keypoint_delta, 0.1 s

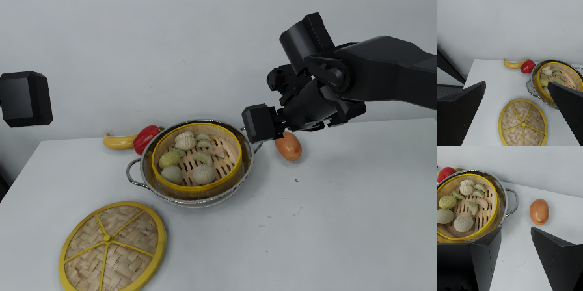R 96 365 408, -24 82 52, 95 8 30, 40. L -314 214 312, -6 65 76, 100 1 7, 86. Camera 549, -5 70 71, 100 8 0

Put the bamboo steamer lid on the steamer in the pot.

R546483463487493493471488509 L500500500
